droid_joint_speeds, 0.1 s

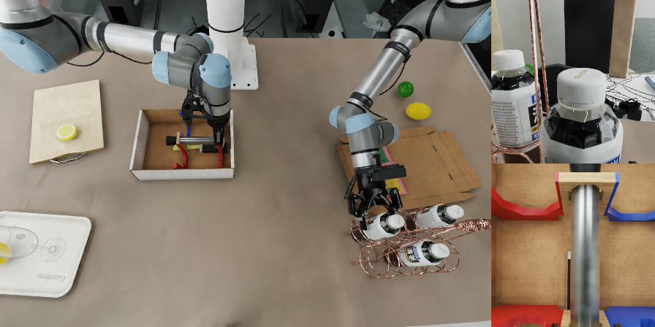R joints 26 -44 89 -94 106 162, 408 -32 70, 0 0 -100, -100 2 0, 55. L joints -41 -115 -67 -154 -53 -62, 746 411 119, 93 10 -34, 10 -99 0, 87. Camera 855 -9 799, -43 7 -90, 6 100 5

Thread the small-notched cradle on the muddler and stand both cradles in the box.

[0.00, 0.00, 0.00, 0.00, 0.00, 0.00, 0.83, 0.00, 0.00, 0.00, 0.00, 0.00, 0.00, 0.00]
